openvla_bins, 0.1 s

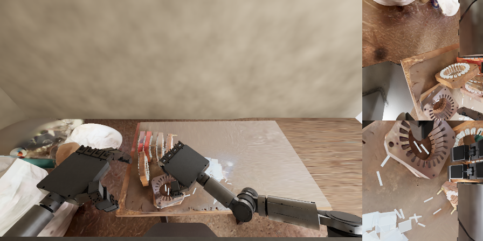R -32 249 669, -6 67 74, 7 75 -66, 52, tips -107 -44 148, -128 -97 148, -106 -117 150, -51 -80 42, -34 -101 43. L -233 227 525, 11 77 63, -41 -54 73, 131, tips -106 20 158, -179 163 137, -155 185 138, -47 84 40, -28 103 41. Base. Camera 757, 1 -72 -70

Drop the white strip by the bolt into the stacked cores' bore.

126 124 124 129 130 134 79 128 128 128 128 128 128 128 128 128 128 128 128 128 128 128 128 128 128 128 128 128 197 128 128 128 128 128 128 128 128 128 128 128 128 128 128 128 128 128 128
